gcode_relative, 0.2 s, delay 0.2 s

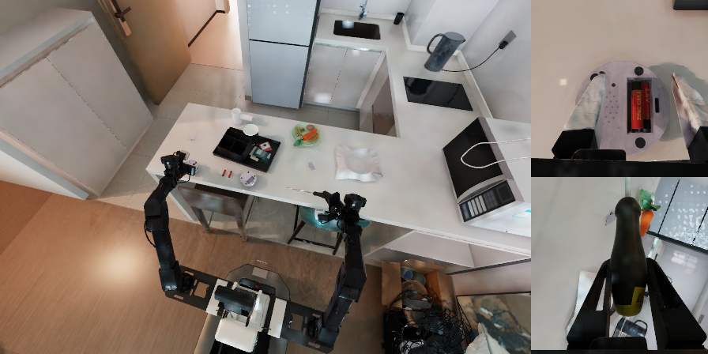R 529 -230 146, 71 53 -46, 29 37 88, 28. L 561 498 69, 84 4 -54, -1 -100 -8, 54. Camera 26 -81 1023, 51 14 -85, 28 -96 0

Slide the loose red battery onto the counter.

T1 G91 G1 X0.0 Y0.0 Z0.0 A0.0 B0.0 C0.0 S0.0
T2 G91 G1 X-0.1 Y0.5 Z-4.9 A0.1 B0.3 C0.0 S29.6
